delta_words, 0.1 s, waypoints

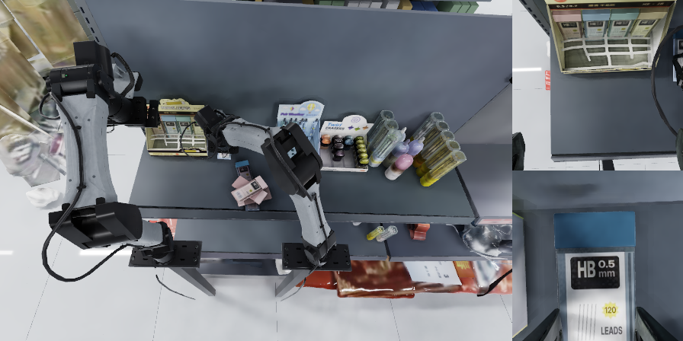R -92 789 556, -5 88 47, 100 6 -2, 47. L -294 544 461, 2 89 45, 100 -2 0, 98. Camera 844, 2 87 50, 100 -3 0

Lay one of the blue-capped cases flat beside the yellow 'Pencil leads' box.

R left 1 down 8 away 3 tipnear 1 ccw 1 close 6
